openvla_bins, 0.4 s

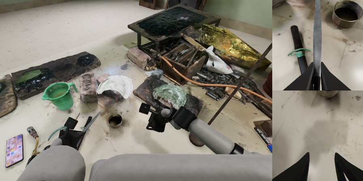R 67 171 671, -47 48 74, 33 -68 65, 39. L -281 223 690, 33 -5 94, 90 32 -30, 10. Base. Camera 741, 0 -69 -72

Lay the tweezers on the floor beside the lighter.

149 130 128 128 156 154 115 85 126 132 128 101 100 0 128 128 128
